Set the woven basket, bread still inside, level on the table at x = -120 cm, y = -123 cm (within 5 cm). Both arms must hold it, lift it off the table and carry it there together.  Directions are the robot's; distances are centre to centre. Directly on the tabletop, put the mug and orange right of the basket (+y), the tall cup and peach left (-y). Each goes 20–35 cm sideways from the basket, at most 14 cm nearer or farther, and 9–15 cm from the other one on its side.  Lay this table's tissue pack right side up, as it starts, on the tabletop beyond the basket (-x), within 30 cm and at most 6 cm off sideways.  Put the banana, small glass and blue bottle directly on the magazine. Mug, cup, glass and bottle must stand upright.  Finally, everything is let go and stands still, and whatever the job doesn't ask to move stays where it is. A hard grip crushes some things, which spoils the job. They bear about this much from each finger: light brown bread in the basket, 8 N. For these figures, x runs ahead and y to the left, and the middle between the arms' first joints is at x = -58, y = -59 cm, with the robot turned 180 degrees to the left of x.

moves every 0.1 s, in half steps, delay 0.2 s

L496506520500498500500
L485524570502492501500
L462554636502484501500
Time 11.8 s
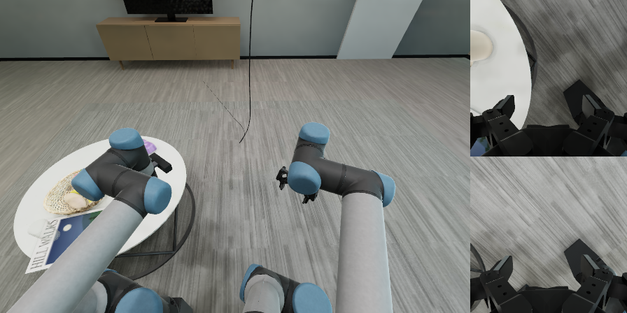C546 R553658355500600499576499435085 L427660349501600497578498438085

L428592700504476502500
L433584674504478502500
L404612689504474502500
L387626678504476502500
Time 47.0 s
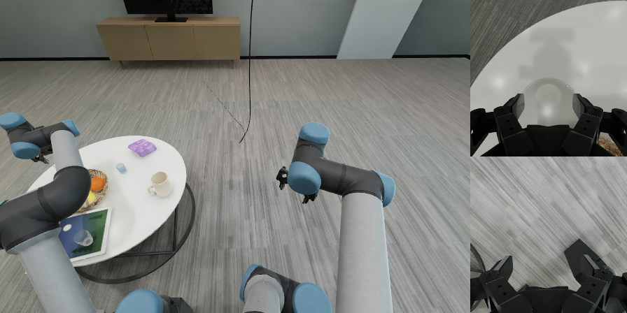C546 R553658355500600499576499435085 L267690432487597520584500555062

L503518523
L503512512
L501508507
L500506504
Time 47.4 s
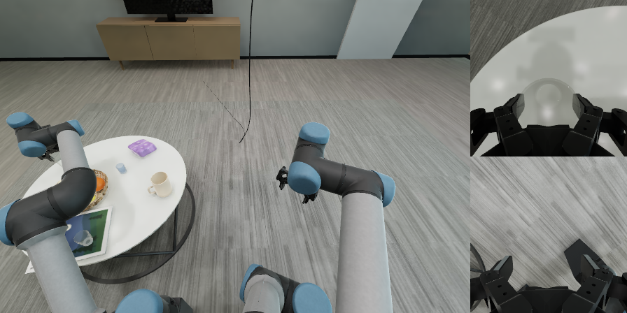C546 R553658355500600499576499435085 L268693437487597521584500554062

L501506503
L501506503
L502504501
hold
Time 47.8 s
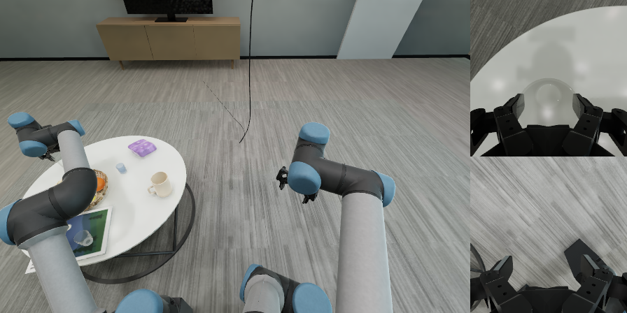C546 R553658355500600499576499435085 L268694437487597521585500553062

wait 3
L500508500
L500518500
L500526500
L500530500
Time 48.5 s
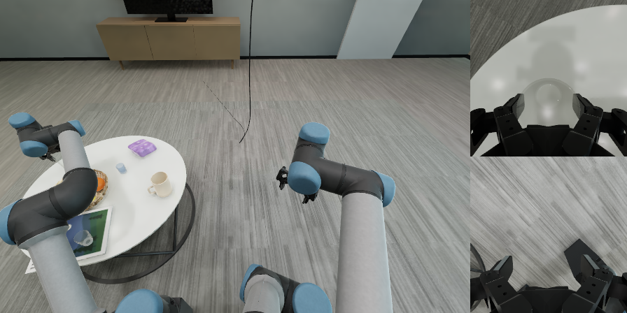C546 R553658355500600499576499435085 L268694437487597520585500553062

L500528500
L500522500
L500514500
L500510500
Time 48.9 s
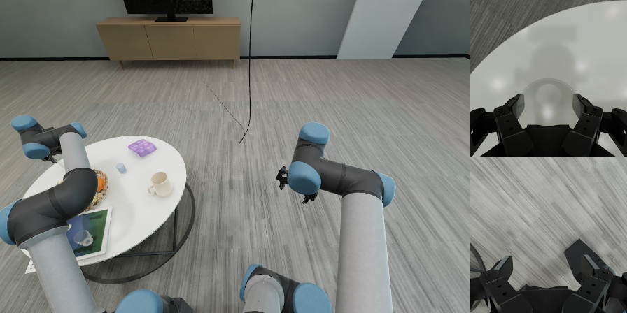C546 R553658355500600499576499435085 L268698437487597520585500553062

L498504499
L498502499
L500502500500500500522
L500502500500500500522
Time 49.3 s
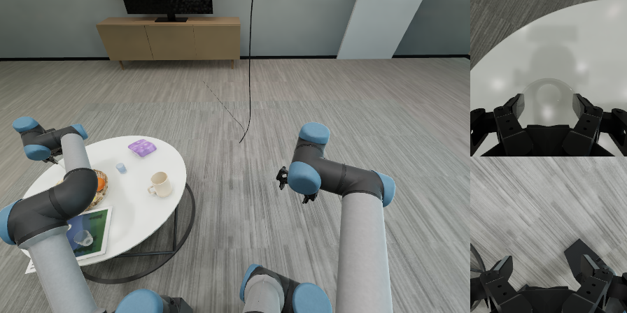C546 R553658355500600499576499435085 L268699437487597520585500553062

L500502500500500500522
L500502500500500500522
L500488500500500500517
L500472500
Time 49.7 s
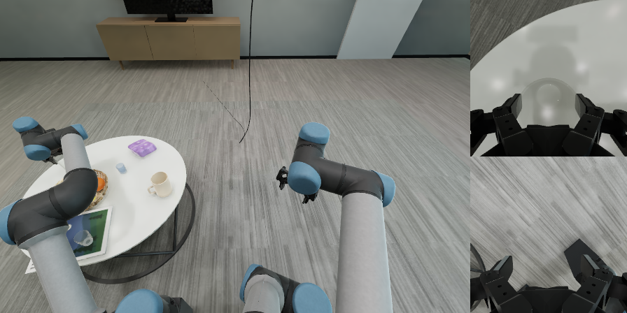C546 R553658355500600499576499435085 L268699437487597520585500553082

L504450495
L509428493
L509432493
L509436495
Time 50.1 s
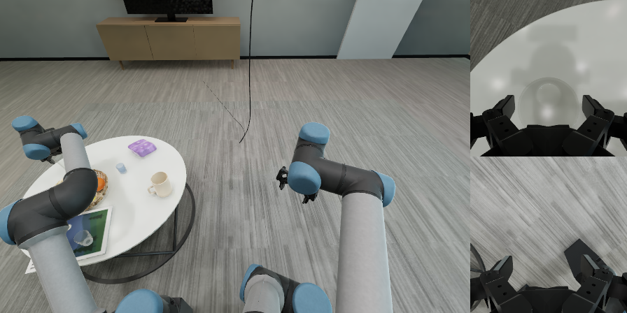C546 R553658355500600499576499435085 L268697437487597520585500553085

L505452498
L503464499
L502474501
L500478500
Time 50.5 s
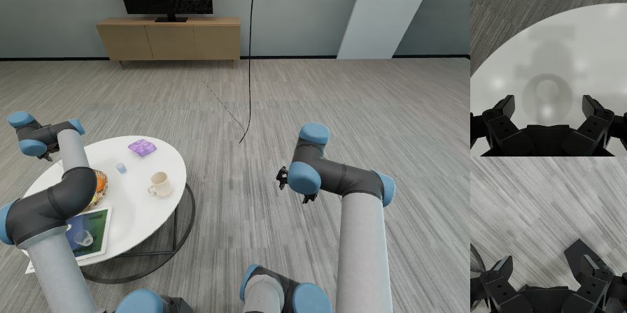C546 R553658355500600499576499435085 L269692436487597520585500553085

L500480500
L500482500
L500486500
L500492500
